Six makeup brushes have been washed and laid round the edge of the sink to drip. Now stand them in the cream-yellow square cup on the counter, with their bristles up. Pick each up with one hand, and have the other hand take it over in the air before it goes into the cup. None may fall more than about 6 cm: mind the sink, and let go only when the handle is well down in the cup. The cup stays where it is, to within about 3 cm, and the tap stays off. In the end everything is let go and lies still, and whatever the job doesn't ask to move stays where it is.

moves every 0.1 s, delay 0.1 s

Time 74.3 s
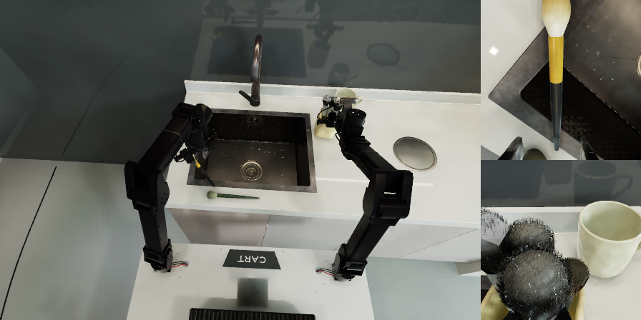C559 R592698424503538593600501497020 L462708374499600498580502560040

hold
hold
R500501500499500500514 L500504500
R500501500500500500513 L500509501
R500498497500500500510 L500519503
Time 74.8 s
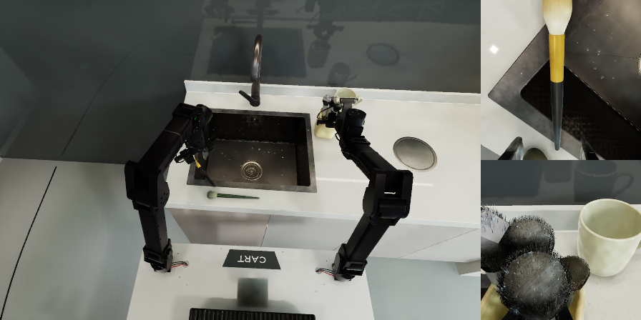C559 R592699424503538592600501497021 L462709373499600497580502561040

R500496493 L501527505
R499490481 L501531506
R499484472 L501532506
R494473461501499499500 L501527505
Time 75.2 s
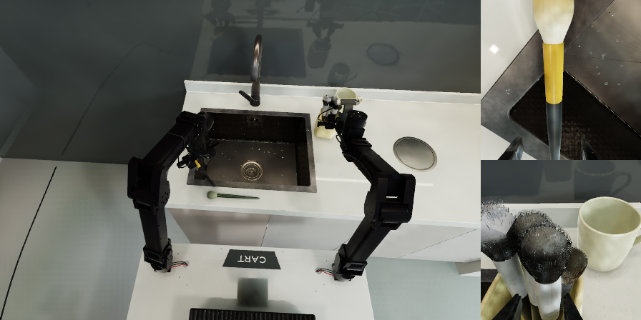C559 R592696420503538592600501497031 L462720374499600496580503561040

R489467454 L501521504
R485465456501498499500 L501513504
R483468460 L501508503
R487480472499499499500 L500504502
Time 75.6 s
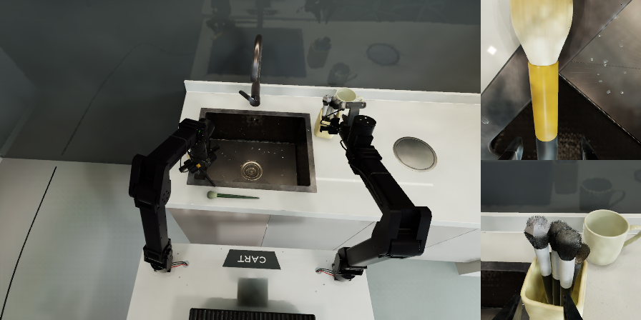C559 R587682404500535594600500500031 L463727374499600497579502561040

R492487482 L500502501
R497498492
R500500497
hold
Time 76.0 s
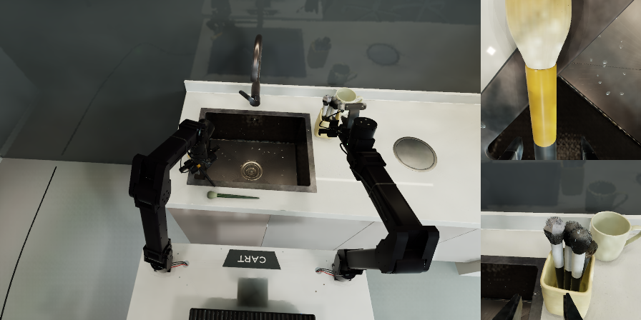C559 R584677398499536593600500501031 L463728374500600497579502561040

hold
hold
hold
R501500499500500499534 L500500501500500500492
R500500499500500499534 L499500501500500500492
